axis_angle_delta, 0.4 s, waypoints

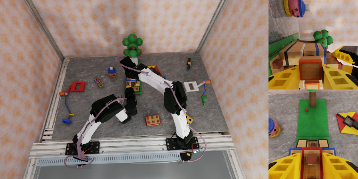R 452 -20 153, 66 -2 -75, -3 -100 -1, 31. L 364 14 85, 99 13 2, -2 -1 100, 31. Camera -175 4 956, 52 -3 -85, -5 -100 0

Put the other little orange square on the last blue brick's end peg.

right position: 0.1 0.0 0.2; rotation: -0.21 -0.70 -0.68 0.2; gripper: 0.0
left position: 1.0 -0.2 0.0; rotation: -0.22 0.91 0.34 1.6; gripper: 0.0
